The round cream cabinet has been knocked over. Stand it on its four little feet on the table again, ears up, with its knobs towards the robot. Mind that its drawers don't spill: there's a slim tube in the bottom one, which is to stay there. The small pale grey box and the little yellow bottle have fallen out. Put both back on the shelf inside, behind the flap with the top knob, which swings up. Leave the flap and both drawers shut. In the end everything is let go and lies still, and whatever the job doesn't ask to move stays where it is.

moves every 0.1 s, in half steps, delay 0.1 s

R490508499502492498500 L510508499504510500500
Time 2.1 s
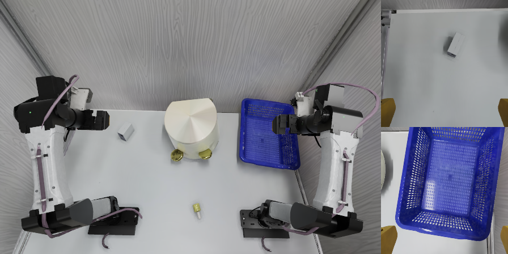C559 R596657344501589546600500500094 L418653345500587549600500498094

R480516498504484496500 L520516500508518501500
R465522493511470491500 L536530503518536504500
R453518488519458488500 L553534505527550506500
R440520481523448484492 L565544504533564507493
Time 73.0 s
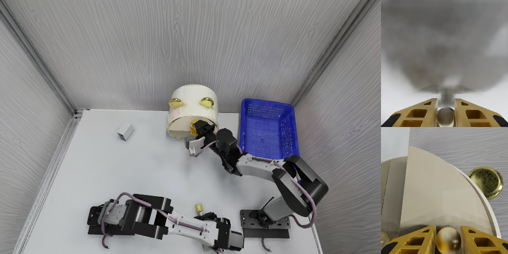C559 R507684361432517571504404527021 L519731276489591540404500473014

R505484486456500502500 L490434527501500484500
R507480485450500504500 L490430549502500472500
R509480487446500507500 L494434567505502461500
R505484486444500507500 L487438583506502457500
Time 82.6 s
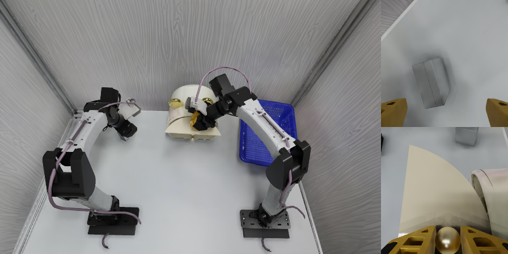C559 R507673355429570498506509599021 L434700369510594532576513437072

L443514519466458501500
L456530522476468502500
L476542506482480502500
L487546493486490503500
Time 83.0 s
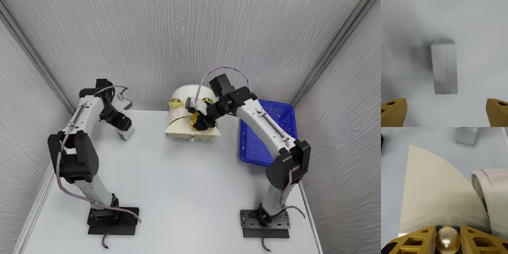C559 R507673355429570498506509599021 L426703371507599516588502453072

L493532493490496503500
L493524491492498503500
L496520496492500503500
L498520500494500501500
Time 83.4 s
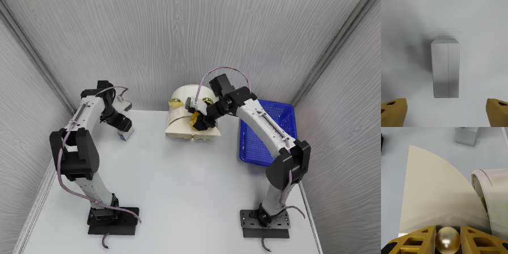C559 R507673355429570498506509599021 L425706371506599513589500455072

L498518500494500501500
L498516500
L498514498
L498514498
L498514498
L498514498
L498514498
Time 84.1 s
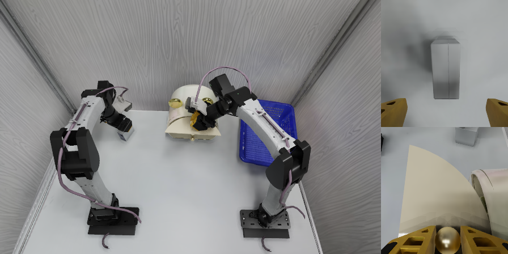C559 R507673355429570498506509599021 L425706371507599513589500455072

L498512498
L498506498
hold
hold
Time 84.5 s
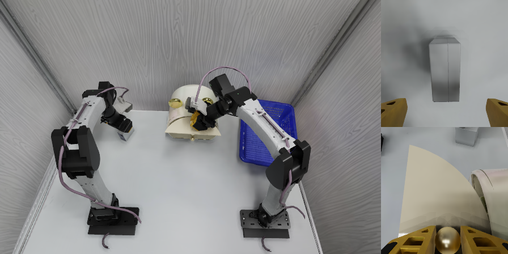C559 R507673355429570498506509599021 L425708371507599511589499455072

hold
L496508500
L494516499498500502500
L496532500498500502494
L496546498496498502494
L498552498496500502494
L500550498
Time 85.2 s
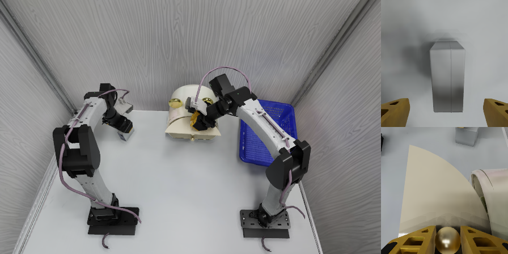C559 R507673355429570498506509599021 L425712372507599512590499455066

L502540498
L504534496
L504524496
L502518496
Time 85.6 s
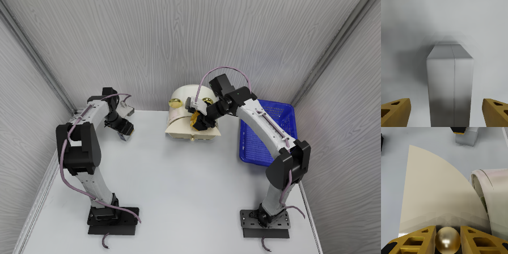C559 R507673355429570498506509599021 L425718373507599511590499456065

L500512498
L498508498498498500500
L500506496
L502506498
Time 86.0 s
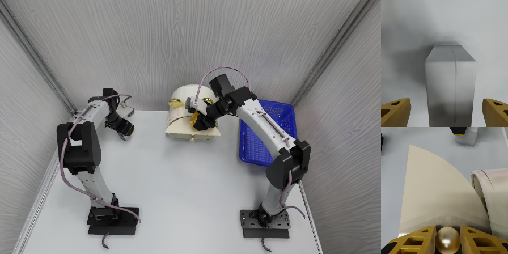C559 R507673355429570498506509599021 L425720373507599511590499456065

L502504498
L502504498
L502504498
L502504498
L502504498
L502504498
L502504498
L502504498
L502504498
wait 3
L500504498500502502500
L500502498500502502460
L500500498500502502460
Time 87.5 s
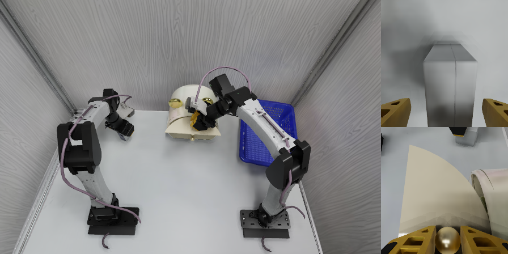C559 R507673355429570498506509599021 L425720372506599510590499457054

L500498500502500502460
L500498500502500502467
L500498500500500502467
L500498500500500502467
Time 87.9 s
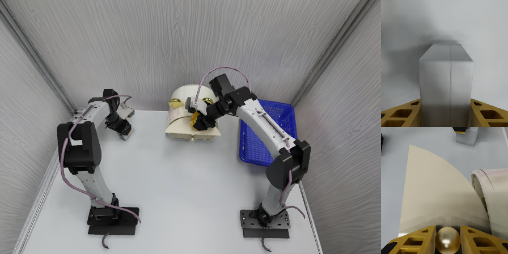C559 R507673355429570498506509599021 L425721372506599510590499457034

L499474510506500501490
L498450520510500503490
L510436503515508507490
L523424490519514510490
L550418472536528521490
L567420458549538528490
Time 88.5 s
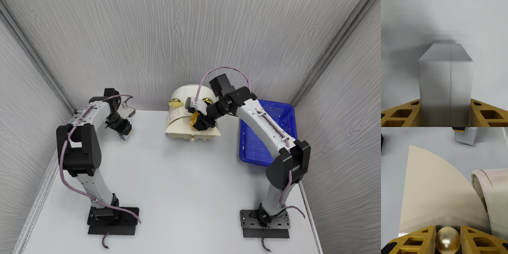C559 R507673355429570498506509599021 L427717371503599514589503454034

L574436449553544536490
L572454446554544539490
L567474444554544543490
L564482446554542543490
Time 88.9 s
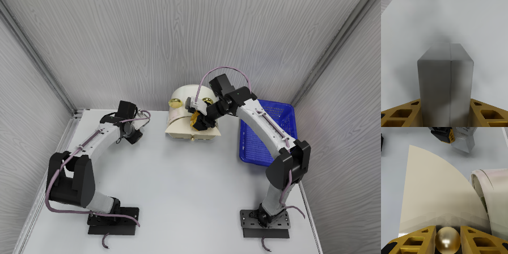C559 R507673355429570498506509599021 L443710362497591542573531438034

L560482451556540543490
L558480455558538543490
L560474457562538541490
L560468457564536539490
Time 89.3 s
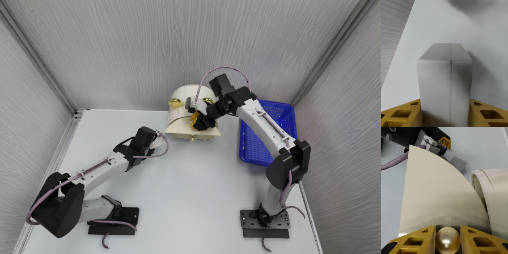C559 R507673355429570498506509599021 L458711353499573569547561436034

L562460456564534539490
L564456456564532539490
L573438460566528538490
L579432461566524540490
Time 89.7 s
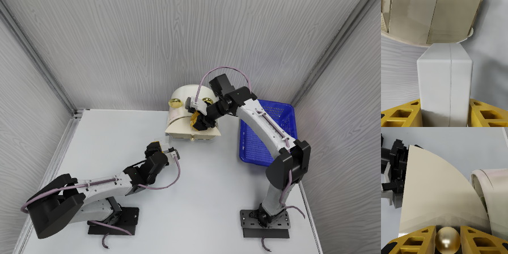C559 R507673355429571498506509599021 L475707345513544589525585454034

L592412474568516540490
L601400487566508538490
L578420499552500540490
L561434505539496535490
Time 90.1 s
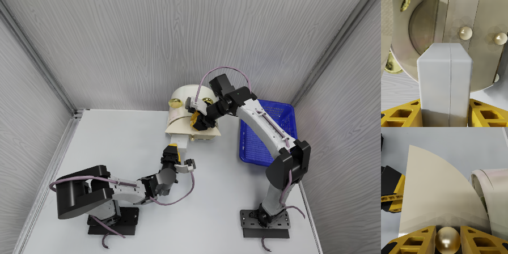C559 R507673355429571498506509599021 L494694340524511596514598485034

L523468506521494530490
L502490504510494523490
L496490502505496512490
L498488502504496504490
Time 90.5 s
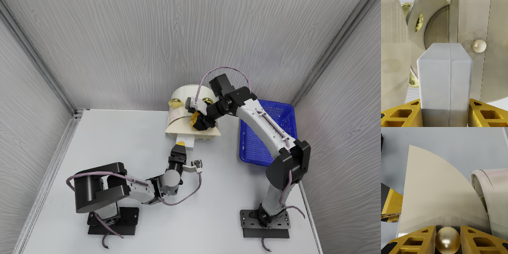C559 R507673355429571498506509599021 L498691341522504597500600496034

L498488502
L498488502
L500488502
L500488502
